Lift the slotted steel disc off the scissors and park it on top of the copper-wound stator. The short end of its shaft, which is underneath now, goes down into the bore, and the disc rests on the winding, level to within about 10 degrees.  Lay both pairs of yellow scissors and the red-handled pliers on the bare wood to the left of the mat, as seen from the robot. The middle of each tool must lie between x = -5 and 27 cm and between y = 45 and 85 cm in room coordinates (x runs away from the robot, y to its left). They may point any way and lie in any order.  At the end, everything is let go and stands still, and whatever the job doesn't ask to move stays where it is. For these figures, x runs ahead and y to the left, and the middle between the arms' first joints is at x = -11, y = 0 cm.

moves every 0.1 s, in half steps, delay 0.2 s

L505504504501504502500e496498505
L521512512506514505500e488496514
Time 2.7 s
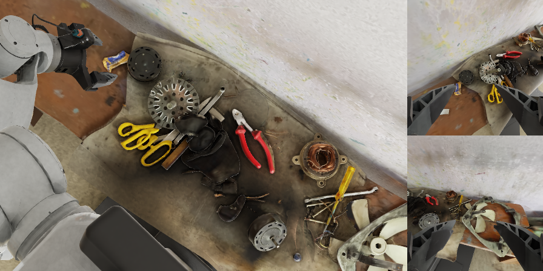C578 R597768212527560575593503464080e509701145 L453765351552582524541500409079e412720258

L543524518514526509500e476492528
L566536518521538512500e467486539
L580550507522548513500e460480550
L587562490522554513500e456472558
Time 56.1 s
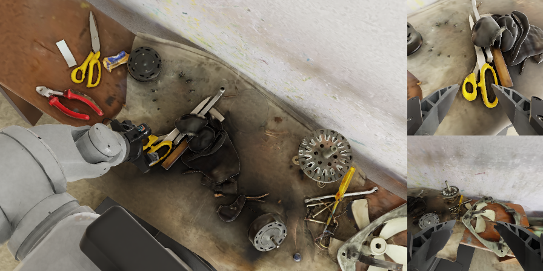C578 R597768212527560575593503464080e509701145 L470826317535590524557500418064e396708284

L501516502498500501470
L498506501498500501470
L498502501500500500483
L498502501500500500483
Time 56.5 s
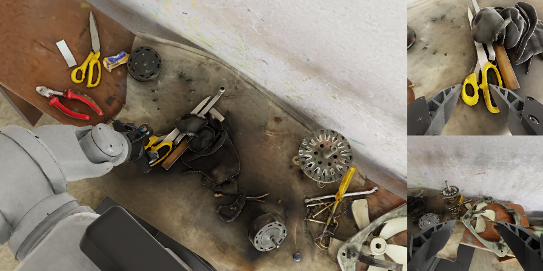C578 R597768212527560575593503464080e509701145 L471829317535591524557500417052e399710284

L498502501500500500483
L497492502
L494480505
L487480512
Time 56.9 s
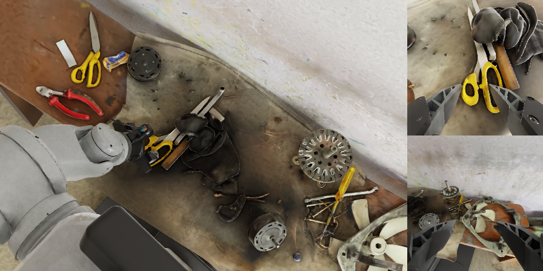C578 R597768212527560575593503464080e509701145 L470829317535591523557499418052e398709285

L482486516
L478490517
L478490517
L479488518
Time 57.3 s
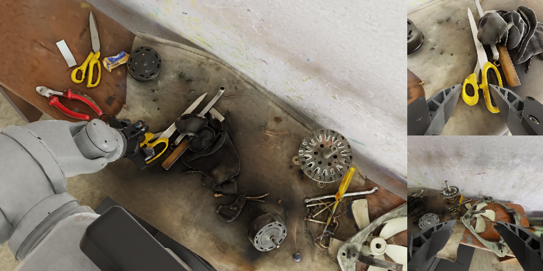C578 R597768212527560575593503464080e509701145 L467826319535591523557499418052e396706286

L479488518
L482484516
L484480515
L487476512
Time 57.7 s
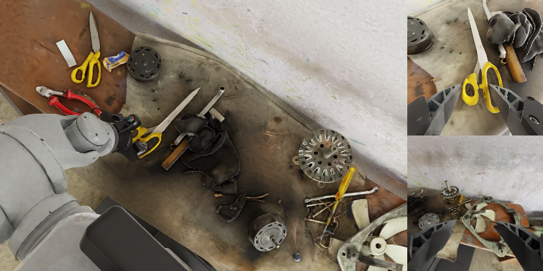C578 R597768212527560575593503464080e509701145 L462824323535591524557500418052e393703288

L487476512
L487476512
L487474512
L487474512
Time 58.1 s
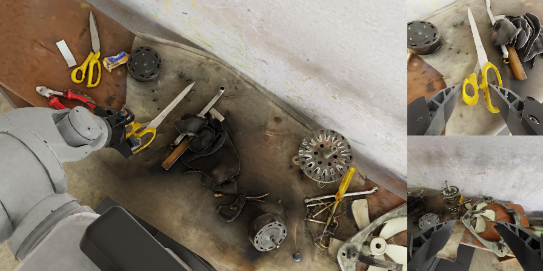C578 R597768212527560575593503464080e509701145 L459820325535591523557500418052e390699289

L487476512
L487476512
L488476511
L488474511
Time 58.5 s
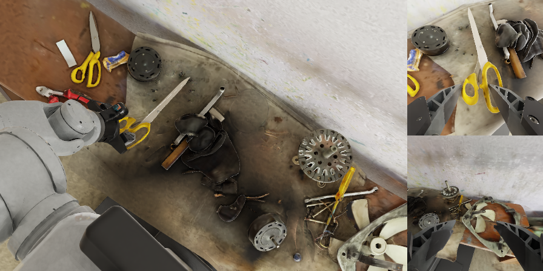C578 R597768212527560575593503464080e509701145 L456815327535591524557500418052e387694291

L487474512
L493484508
L500494503
hold
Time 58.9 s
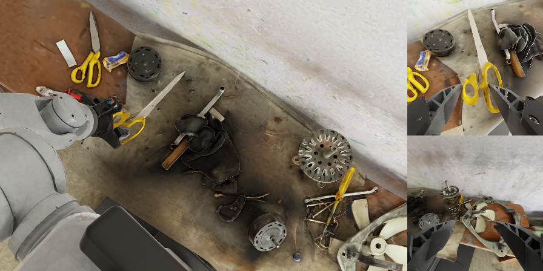C578 R597768212527560575593503464080e509701145 L454811329535591524557500418052e386690293

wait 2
L496500515503496500490e502502499
L478506554505486504490e504510495
L449512605509472506490e510522490
L420512647514460505490e515532486
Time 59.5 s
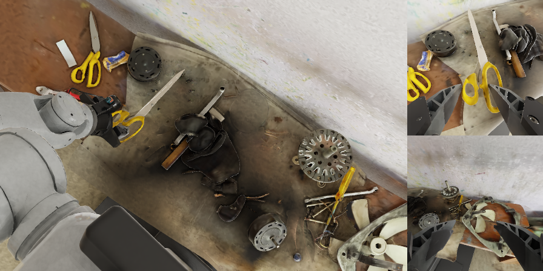C578 R597768212527560575593503464080e509701145 L452812332533591526560501420052e386691293

L392510663515448506490e519540486
L365510658511438504490e526544485
L350512634507432500490e532548486
L341518598503428498490e535548487
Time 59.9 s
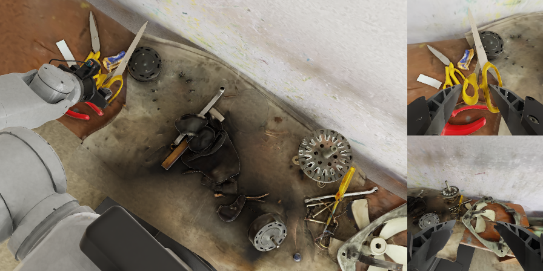C578 R597768212527560575593503464080e509701145 L432814362518589542583509445052e390698290

L347524556498428494490e536544488
L368530521496434491490e536540491
L396534495494444489490e532532493
L428532481494458489490e526524495
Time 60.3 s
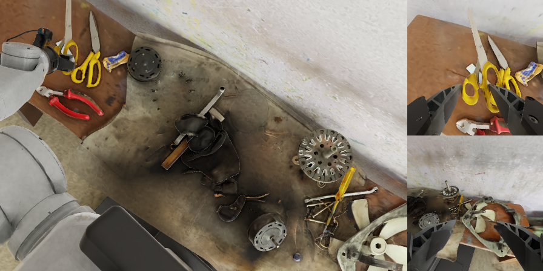C578 R597768212527560575593503464080e509701145 L402819375499589545599505491052e396706288

L459522485497474492490e516514498
L485510494498490497490e507506500
hold
hold
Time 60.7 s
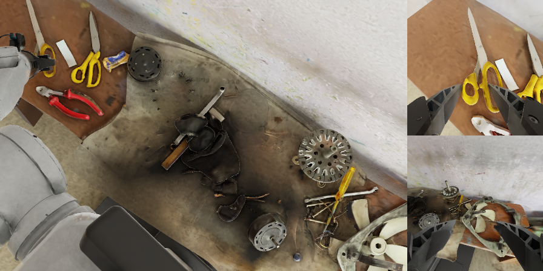C578 R597768212527560575593503464080e509701145 L392824372495591542599500511052e400710287

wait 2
L500510500
L500520500
L502526499
L500524497
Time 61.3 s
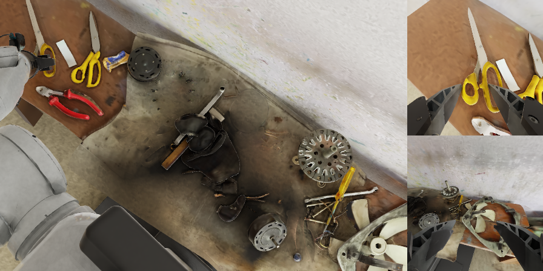C578 R597768212527560575593503464080e509701145 L392826372495591542599500511052e401711288

L502518499
L502514499
L500508500500500500514
L500502500500500500514
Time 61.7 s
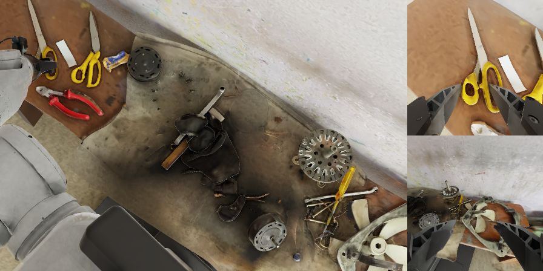C578 R597768212527560575593503464080e509701145 L393829372495591542599500511052e404712290

L499500498500500500510
hold
hold
hold
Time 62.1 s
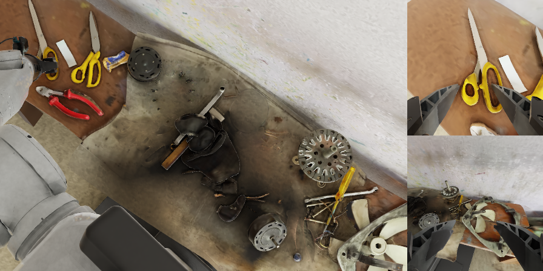C578 R597768212527560575593503464080e509701145 L392830372495591542599500511064e404712290

L500490497
L502480496
L499474496
L498472497
L498472497501500502505
L499472496501500502505
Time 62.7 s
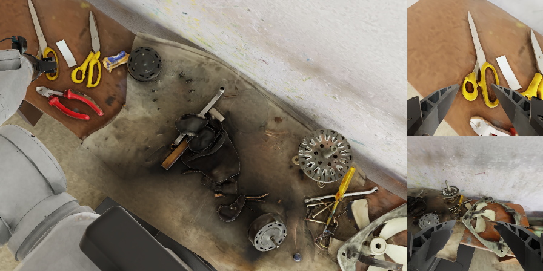C578 R597768212527560575593503464080e509701145 L393825371496591542599500511064e401711287

L501472494500500500506
L500474493
L498474494500500500506
L498472494
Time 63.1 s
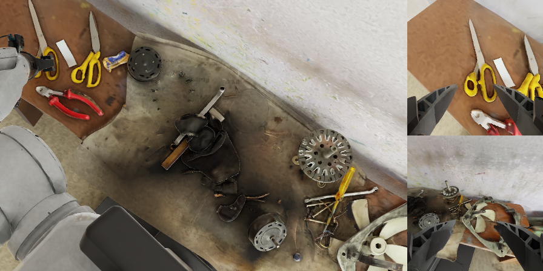C578 R597768212527560575593503464080e509701145 L393820370495591542599500512071e397708283

L501472494500502500506
L501474494
L498484497
L497494500
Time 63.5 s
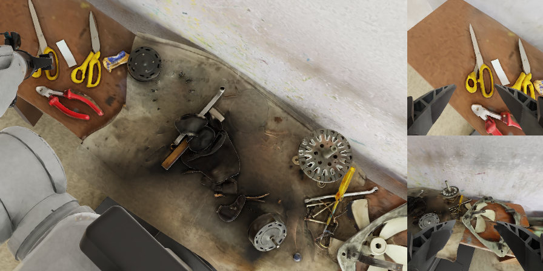C578 R597768212527560575593503464080e509701145 L393815369496591542599500511078e394706280

hold
hold
hold
hold
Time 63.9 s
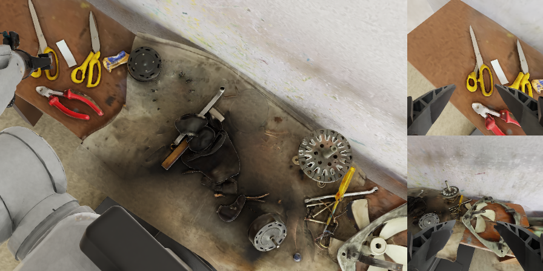C578 R597768212527560575593503464080e509701145 L393814369496591542599500511078e393705279

hold
hold
hold
hold
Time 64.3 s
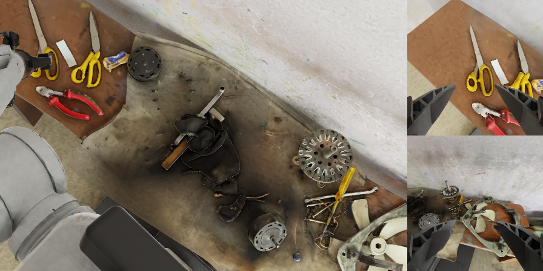C578 R597768212527560575593503464080e509701145 L393814369496591542599500511078e393705279

hold
hold
hold
hold
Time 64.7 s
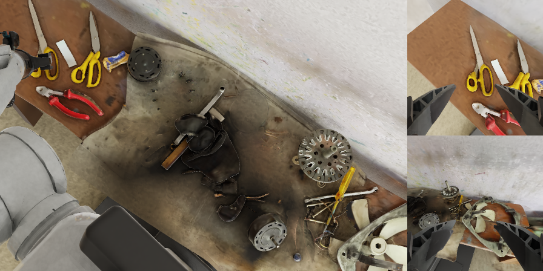C578 R597768212527560575593503464080e509701145 L393814369496591542599500511078e393705279

hold
